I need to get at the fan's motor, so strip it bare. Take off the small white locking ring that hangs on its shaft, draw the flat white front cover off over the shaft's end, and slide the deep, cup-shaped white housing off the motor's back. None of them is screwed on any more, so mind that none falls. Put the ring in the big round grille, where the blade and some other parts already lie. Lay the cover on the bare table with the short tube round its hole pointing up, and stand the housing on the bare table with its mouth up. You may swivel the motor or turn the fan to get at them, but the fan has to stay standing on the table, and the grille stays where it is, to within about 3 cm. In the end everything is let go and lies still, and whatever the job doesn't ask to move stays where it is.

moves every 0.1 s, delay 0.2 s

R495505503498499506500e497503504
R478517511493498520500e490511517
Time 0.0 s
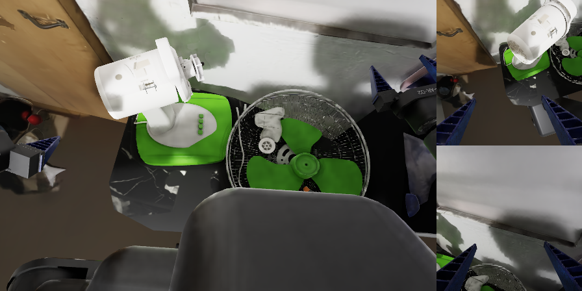C576 R592628324480526595598501520104e604641203 L431603287517584552593504464103e382579217

R450529520486494538500e480519533
R416532524480488550500e471522547
R387523521474481555500e463519557
R365507509470474553500e457513562
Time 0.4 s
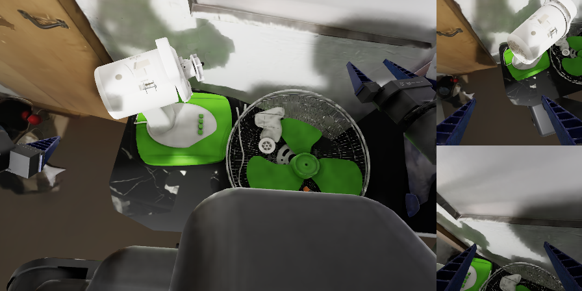C576 R576637329463528588587543523104e599645212 L431603287517584552593504464103e382579217

R361489494469470546500e455505561
R374478481471469536500e457498553
R402477475477473524500e465494541
R441484481486483512500e478495524
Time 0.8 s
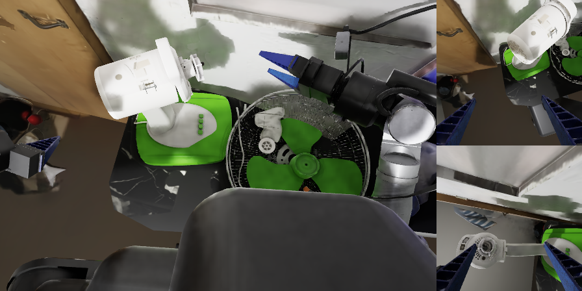C576 R522637330417516554526596511104e583650235 L431603287517584552593504464103e382579217

R478494492495493504500e491497510
R496499499
hold
hold
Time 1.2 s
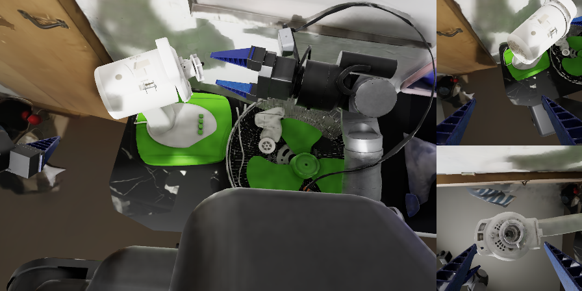C576 R501632324406508533508600497104e574649245 L431603287517584552593504464103e382579217

hold
R488501502499500500479
R476503505499501500479
R474502505500500500480
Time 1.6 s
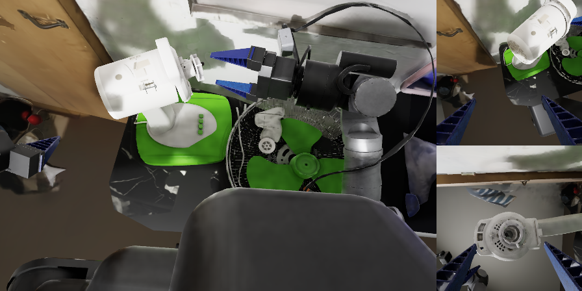C576 R501632325406509533508600497099e574649245 L431603287517584552593504464103e382579217

R480501505500500500490e509495507
R488501504500500500495e517493506
R493505501
R496502501500500500460
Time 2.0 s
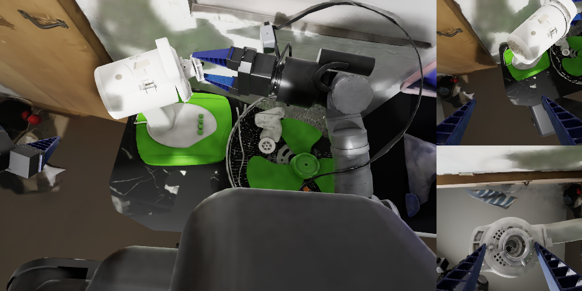C576 R492632327406508534507600497075e572648247 L431603287517584552593504464103e382579217

R499500501500500500460
R500501501500500500460e504498501
R500501500500500500460
R500501500500500499460
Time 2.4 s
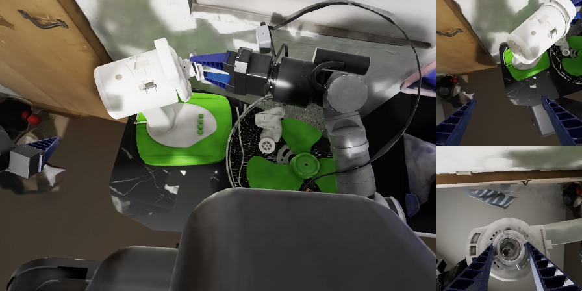C576 R490633327406508534507600497051e574647248 L431603287517584552593504464103e382579217

R500500500500500500460
R507499502
R514499505
R512500505
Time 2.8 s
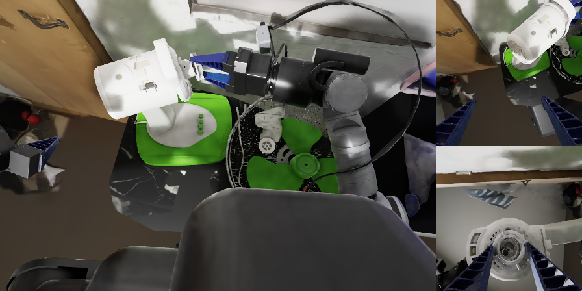C576 R491633327406508533508600497051e575647248 L431603287517584552593504464103e382579217

R510500503e515494502
R510500502e517493502
R510501503
R507500502
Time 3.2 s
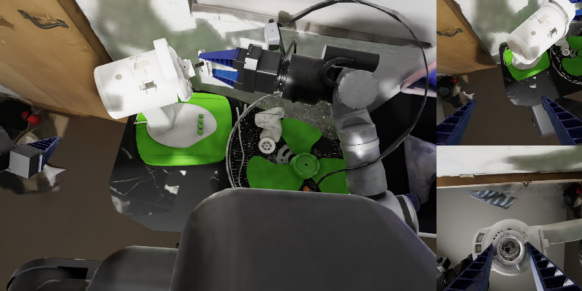C576 R496632329406508533507600497051e579645248 L431603287517584552593504464103e382579217

R507500502
R507500502
R508499502
R507499502
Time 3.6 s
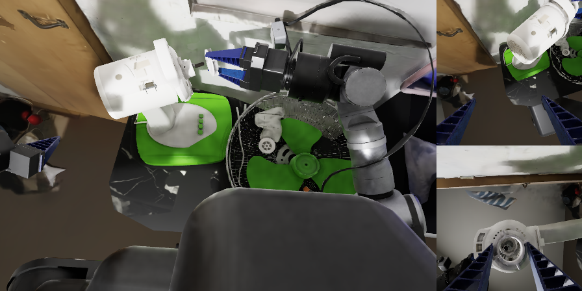C576 R498633329406508533507600497051e581644249 L431603287517584552593504464103e382579217

R504500501
hold
hold
hold
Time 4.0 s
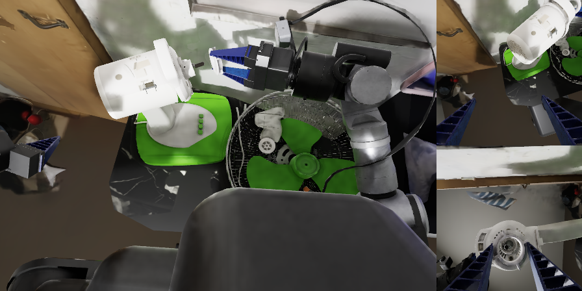C576 R500632330406508533507600497051e582644249 L431603287517584552593504464103e382579217

R504507501500501497490e503499499
R513524504501503492490e508500495
R525547506503506484490e513501488
R540568506503508477490e519502482
R554580502504508472490e523501477
R569588497504507466490e525499474
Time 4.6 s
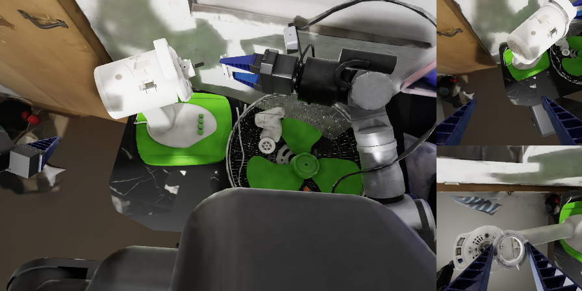C576 R508646332411523540525597499051e586644245 L431603287517584552593504464103e382579217

R581590490504505463490e527497471
R590585482503503461490e527495469
R597576474502501460490e526493468
R597562469501497462490e524490469
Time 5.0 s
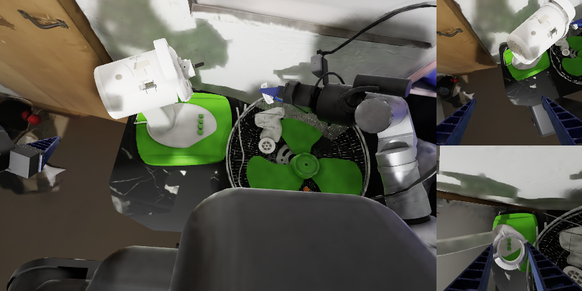C576 R540683330438560550570572501051e597643235 L431603287517584552593504464103e382579217

R592549467499496465490e522489472
R582536468499495469490e518489475
R567524471499494474490e515490479
R549515477498495481490e511491485
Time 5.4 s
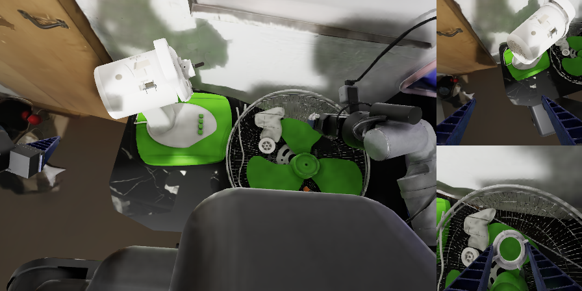C576 R580707318477584549597524505051e606639223 L431603287517584552593504464103e382579217

R528507487499497489490e506495492
R510503495500499496490e502498497
R501501498
hold
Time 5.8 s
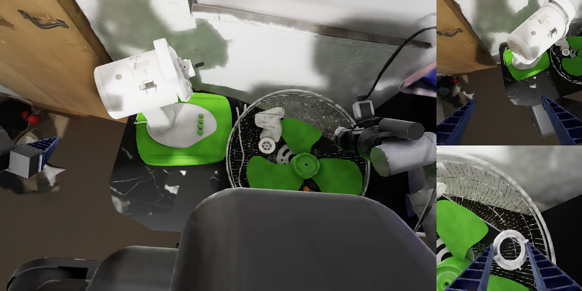C576 R598713310495588547599501510051e610636217 L431603287517584552593504464103e382579217

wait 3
R498516499e495505502
R495546496e486513503
R492553493e484515504
R495529493e491508503
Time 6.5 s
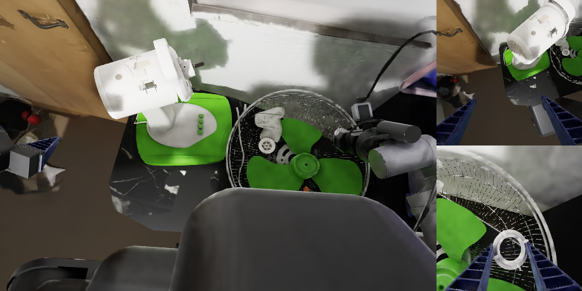C576 R598718310495587548599500511051e609637217 L431603287517584552593504464103e382579217

R499506500
R500499502
hold
hold
